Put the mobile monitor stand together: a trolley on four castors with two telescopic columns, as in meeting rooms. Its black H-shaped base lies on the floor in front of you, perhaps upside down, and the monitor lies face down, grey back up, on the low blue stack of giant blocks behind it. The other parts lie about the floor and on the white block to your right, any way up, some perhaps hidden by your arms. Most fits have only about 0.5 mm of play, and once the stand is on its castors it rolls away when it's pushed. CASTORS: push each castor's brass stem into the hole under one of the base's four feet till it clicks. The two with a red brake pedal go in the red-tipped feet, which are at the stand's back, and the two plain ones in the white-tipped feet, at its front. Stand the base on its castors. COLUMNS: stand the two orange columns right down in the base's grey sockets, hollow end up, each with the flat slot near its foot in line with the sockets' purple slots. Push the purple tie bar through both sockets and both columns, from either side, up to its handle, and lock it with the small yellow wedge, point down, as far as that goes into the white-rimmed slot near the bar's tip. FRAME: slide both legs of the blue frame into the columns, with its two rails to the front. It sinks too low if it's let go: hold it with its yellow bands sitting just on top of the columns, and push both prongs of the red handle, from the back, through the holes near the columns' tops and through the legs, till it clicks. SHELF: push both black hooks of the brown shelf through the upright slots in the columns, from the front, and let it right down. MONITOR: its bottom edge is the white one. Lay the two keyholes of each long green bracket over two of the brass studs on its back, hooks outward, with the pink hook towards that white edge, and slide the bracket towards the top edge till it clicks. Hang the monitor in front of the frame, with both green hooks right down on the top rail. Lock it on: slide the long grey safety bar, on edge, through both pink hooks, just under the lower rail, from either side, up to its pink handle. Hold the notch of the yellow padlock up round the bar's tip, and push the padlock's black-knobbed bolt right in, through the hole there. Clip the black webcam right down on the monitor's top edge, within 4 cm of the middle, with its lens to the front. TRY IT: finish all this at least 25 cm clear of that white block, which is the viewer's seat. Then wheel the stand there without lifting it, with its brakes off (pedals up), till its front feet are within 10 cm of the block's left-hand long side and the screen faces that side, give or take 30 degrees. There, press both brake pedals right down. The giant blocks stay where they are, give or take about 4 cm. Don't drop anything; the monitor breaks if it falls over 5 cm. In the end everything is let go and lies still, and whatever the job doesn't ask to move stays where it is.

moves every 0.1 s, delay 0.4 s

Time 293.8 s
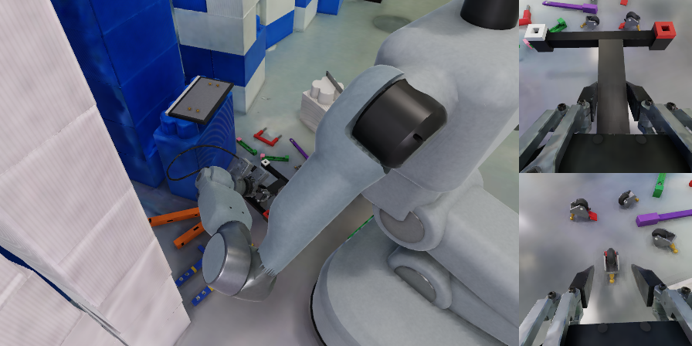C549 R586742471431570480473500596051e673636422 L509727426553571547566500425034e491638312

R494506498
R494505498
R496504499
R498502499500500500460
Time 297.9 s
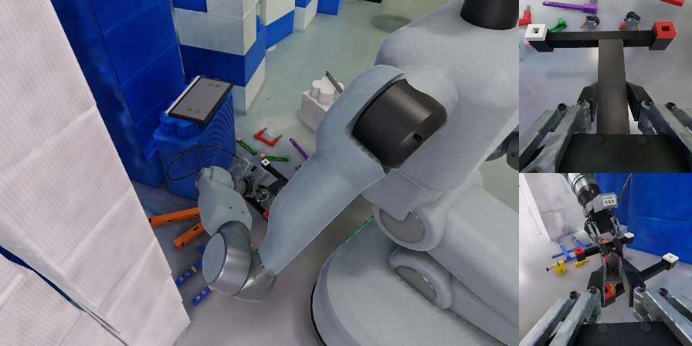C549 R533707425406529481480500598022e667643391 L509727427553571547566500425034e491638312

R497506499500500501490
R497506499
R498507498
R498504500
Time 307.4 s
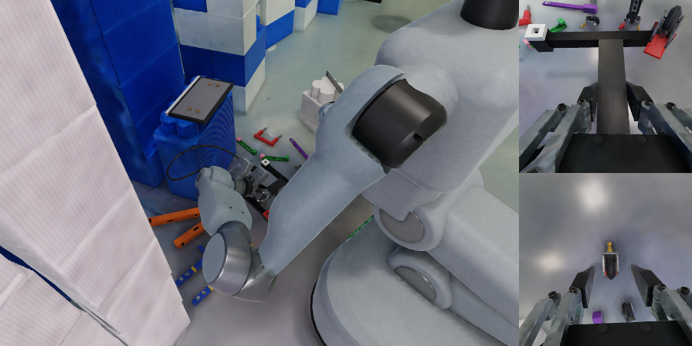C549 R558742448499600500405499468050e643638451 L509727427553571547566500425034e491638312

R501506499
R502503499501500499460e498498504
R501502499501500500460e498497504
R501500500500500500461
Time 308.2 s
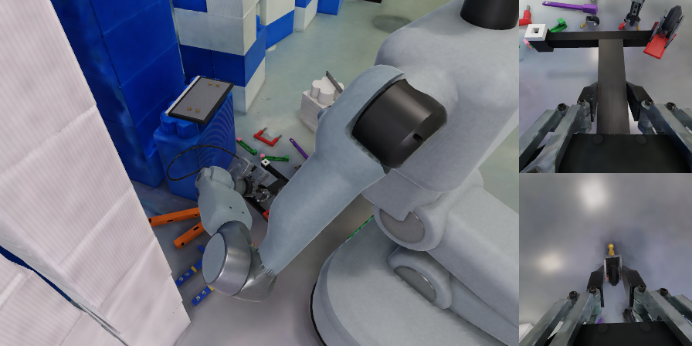C549 R558746448499600500405500468022e642638452 L509727427553571547566500425034e491638312

hold
hold
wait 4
R499484499500499500490
R498468498500498501490
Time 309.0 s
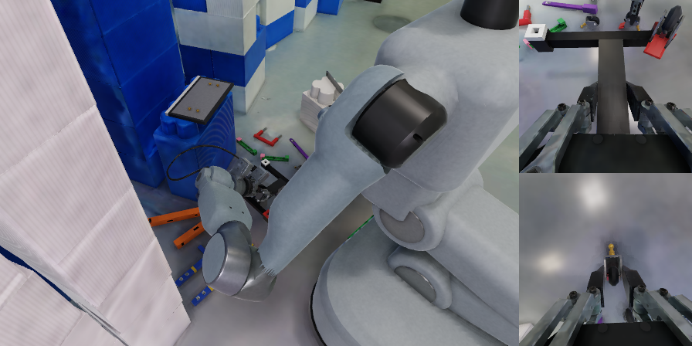C549 R558746448499600500405500468022e643637453 L509727427553571547566500425034e491638312

R489455495500493505490
R484452490499489508490
R479450485498486510490
R477450483499484511490
R476451481499484512490e505482517
R477452479499483511490e502482517
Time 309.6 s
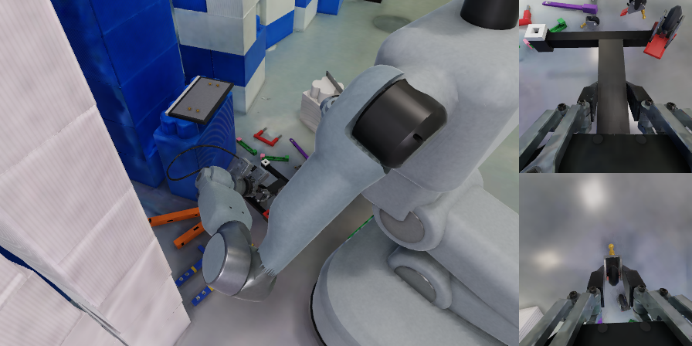C549 R556731446495600499408495460022e646633456 L509727427553571547566500425034e491638312

R482457477499482508490
R484462472498482506490
R492473469496482502490
R496482467495482499490e477488518
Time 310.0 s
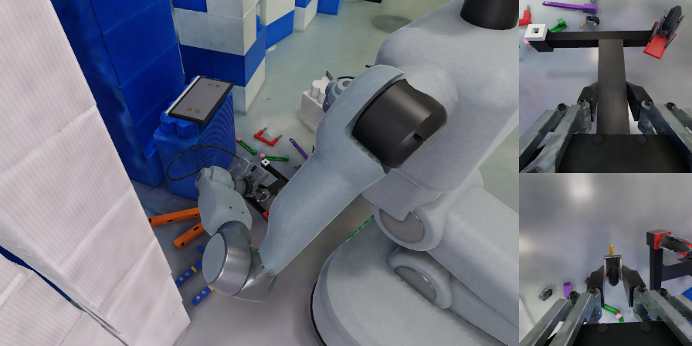C549 R547712439481598495422481441022e648627461 L509727427553571547566500425034e491638312

R493492466497483498490e469491518
R488498468500484499490
R491501475500490500490
R485503480503494503490e475499505
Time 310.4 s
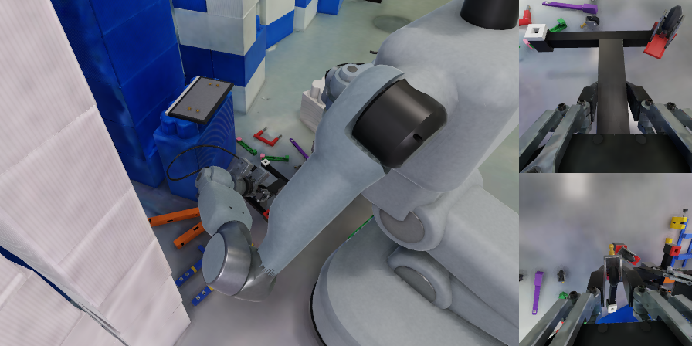C549 R543700427480597483440474424022e643625466 L509727427553571547566500425034e491638312

R476504481507494506490e468499505
R472503476507492507490
R472504479507494507490
R469505482509497508490e467508493
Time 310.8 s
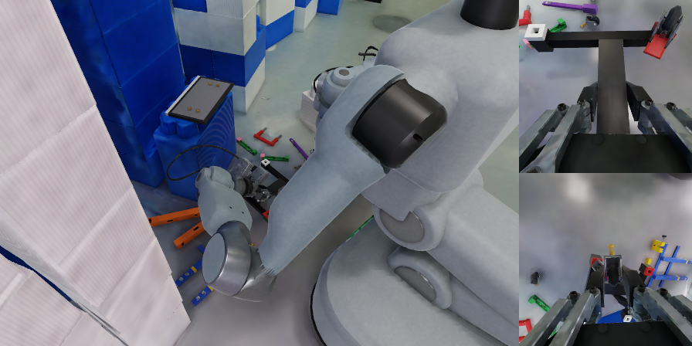C549 R538700417482597482452475416022e632625469 L509727427553571547566500425034e491638312

R472506482509498508490e467506494
R471506484510497508490
R470507485510497508490
R473507484509498507490
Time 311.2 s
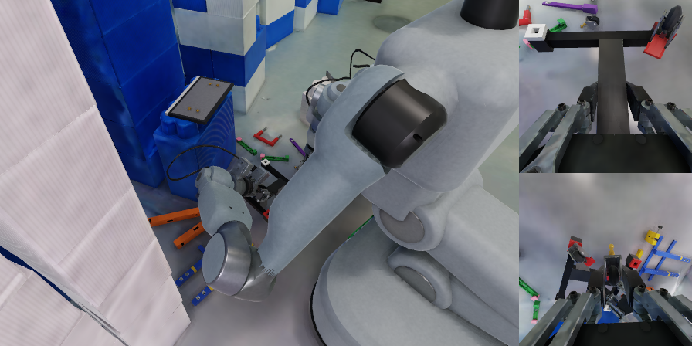C549 R525701410472596492461481410022e619627468 L509727427553571547566500425034e491638312

R478509487508499505490
R479508490507499505490
R479506493506500505490 L507497502
R482504498506500505490 L510498500
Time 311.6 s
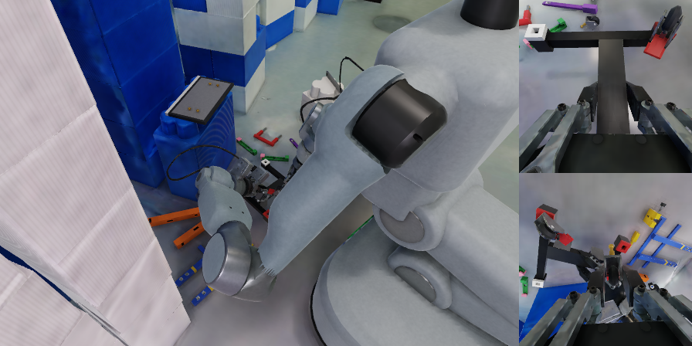C549 R513703405461592505466490407022e608631463 L509727426552571547566500425034e491638312

R485500498504500504490e488500495 L509500499
R487500500502500504490 L510501498
R488500501502500503490 L510501498
R488501501502500503490 L510501498
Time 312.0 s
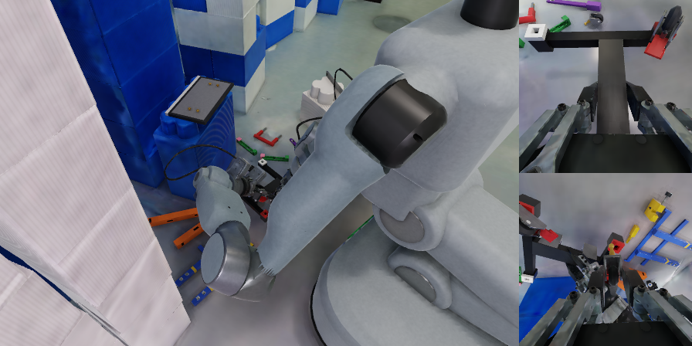C549 R507707401457590512467497406022e601634458 L507727427551571548567501426034e490638312

R489502502502501503490 L512499499
R490504503501501503490 L514498500500503498490
R489503503501501503490 L514498500501503498490
R490500503502501503490 L515499500501502498490
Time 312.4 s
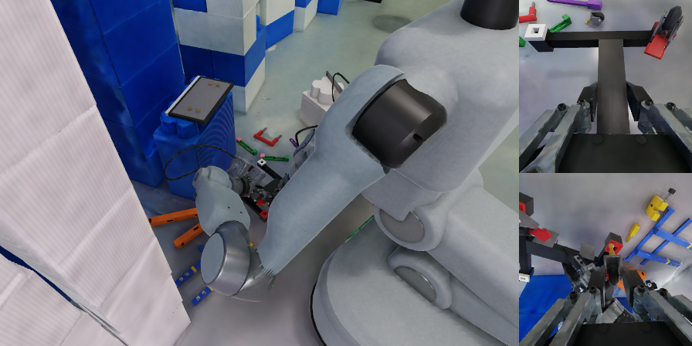C549 R506709400456589513468498405022e599635456 L506727427550572548567502426034e490638312

R491499503 L516499499500502497490
R492497503 L516499499500502497490
R492496504 L516498499500502497490
R492496504 L516498500500502497490
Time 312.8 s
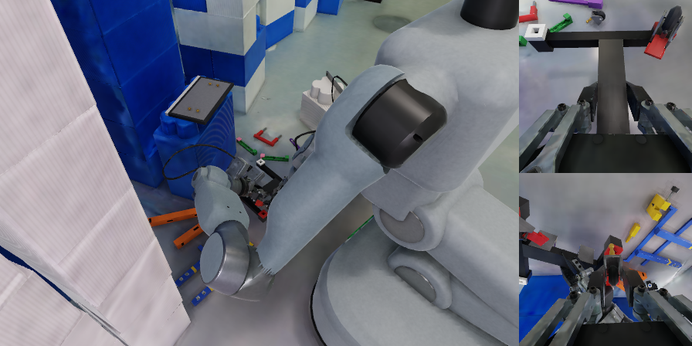C549 R505712400455588514467499405022e599635456 L505727427550572548567502426034e490638312

R492496504 L516498500500502497490
R492496504 L516498500500502497490
R492496504 L516498500500502497490
R492496504 L516498500500502497490
R490497504 L516498500500502497490
R487498504 L516498500500502497490
R486498504501500503490 L516498500500502497490
R500500500500500500490 L517497500500503497490
R500500500 L518498500500503497490
R499499501 L516498501501502498490
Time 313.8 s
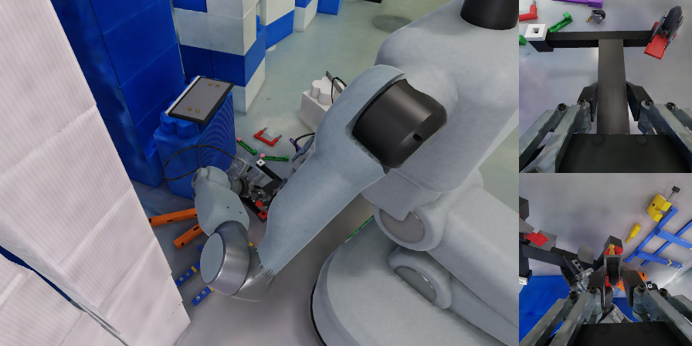C549 R504713399455588514467499405022e598636455 L505728427550572548567502426034e490638312

R498498501 L513497502
R498498501 L513497501
R498497501 L512497501
R498497501 L511498501
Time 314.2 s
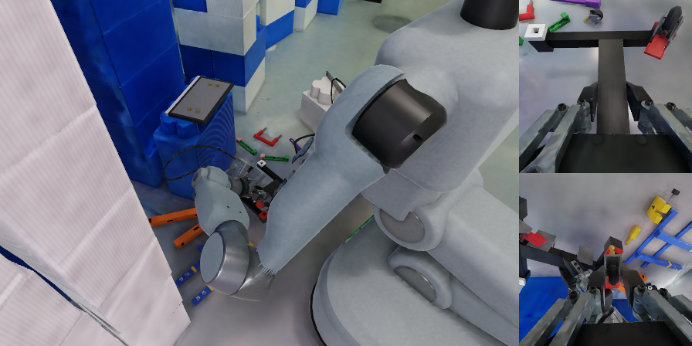C549 R505713399456588514468499405022e598636455 L506728426551572547567501426034e490638312

R498497501 L511498501
R497497501 L510498501
R497498500 L510498500
R497498500 L510498500
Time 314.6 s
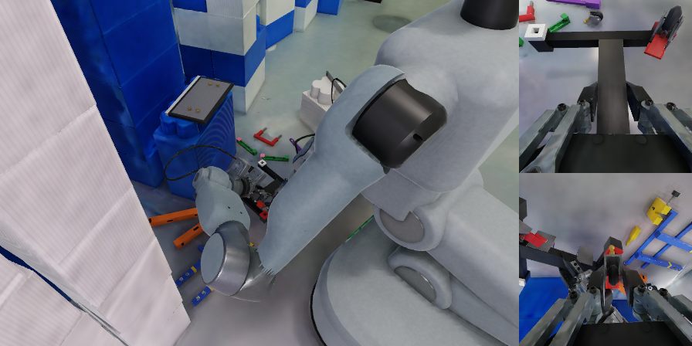C549 R506713399456589514468499405022e599636455 L507727426551572547567502425034e490638312

R497495501 L510498500
R496493501 L509498501
R496493501 L509499500
R495494501 L508500500
R495495501 L507500500
R495495500 L507500500
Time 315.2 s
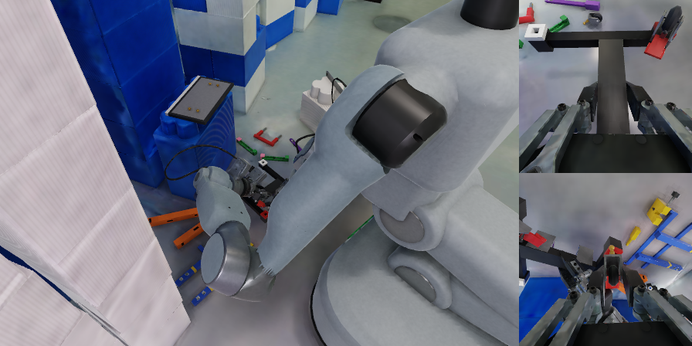C549 R506713399456589514468499405022e599636455 L507727426552571547566502425034e490638312

R495495500 L507500500
R495495500 L507500500
R495495500 L507500500
R495495500 L507500500
R493495501 L507500500
R490495501 L507500500
R488495502 L507500500
R486495502501500503490 L507500500
R500500500500500500490 L509500500
R500500500 L510499500
L511499500
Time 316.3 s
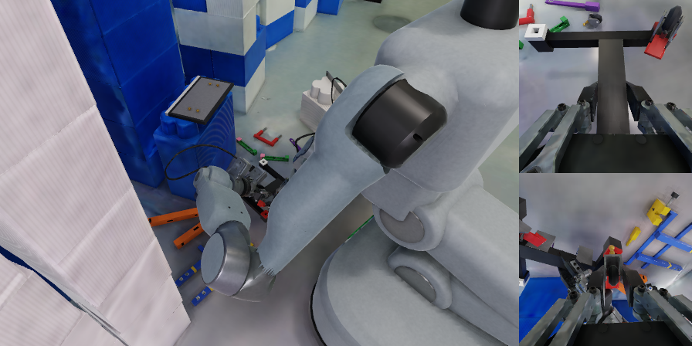C549 R506713399457589514468499405022e598636455 L507727427551572547566502425034e490638312

R497499501 L509498500
R497499501 L509498500
R497497501 L508498500
R497495501 L508498501
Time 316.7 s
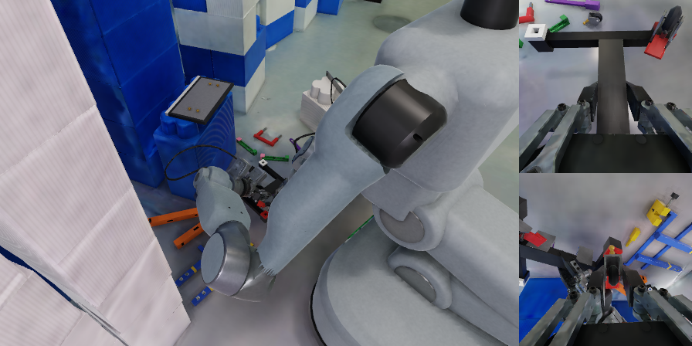C549 R506713399457589514468499405022e598636455 L507727426551572547567502425034e490638312

R497495501 L508498501
R496496501 L507499500
R496497501 L507499500
R496497501 L507499500
R496496501 L507499500
R496496501 L507499500
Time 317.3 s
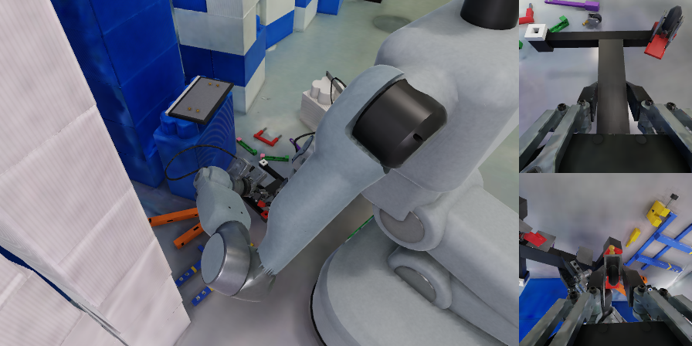C549 R506713399457589514468499405022e598636455 L508727426552571547566501425034e490638312

R496497501 L507499500
R496497501 L507500500
R494497501 L507500500
R491497502 L507499500
R489497502 L507499500
R488496503501501502490 L508499500
R500500500500500500490 L509499501
R500500500 L511498501
L511498501
R498499500 L509498501
R498499500 L509498501
